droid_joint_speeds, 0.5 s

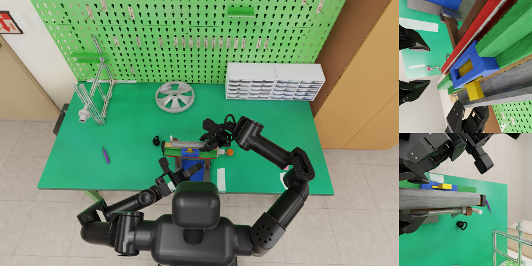R joints -85 -42 78 -103 -57 46 44, 480 -11 331, 3 70 -72, 100 -2 1, 52. L joints -10 53 -50 -134 111 -7 22, 391 5 241, 64 -72 -28, -8 -42 90, 53. Camera -151 -29 1428, 54 2 -84, 4 -100 0

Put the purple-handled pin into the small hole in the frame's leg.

[-0.08, -0.11, -0.02, -0.03, -0.01, 0.02, 0.12, 0.51, 0.11, 0.27, 0.08, -0.06, -0.02, -0.12, 0.06, 0.50]
